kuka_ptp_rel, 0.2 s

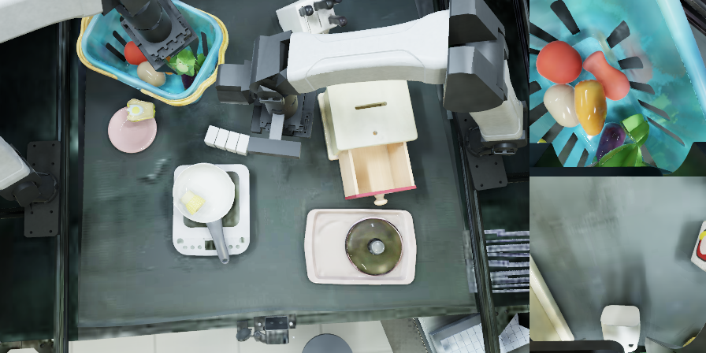R joints -15 132 107 -73 0 -88, 130 -69 34, -3 -13 -99, 25 96 -13, 65. L joints 40 111 88 -61 -6 -84, 207 134 88, 15 -2 -99, 50 -86 10, 44. Camera -114 4 721, 13 -1 -99, -11 -99 -1

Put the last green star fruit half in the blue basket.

R: PTP_REL {A1 0.02, A2 0.15, A3 0.20, A4 -0.07, A5 0.04, A6 0.04}
R: GRIP(64.3)
L: PTP_REL {A1 0.06, A2 -0.10, A3 -0.03, A4 -0.07, A5 0.04, A6 0.06}
L: GRIP(0.0)
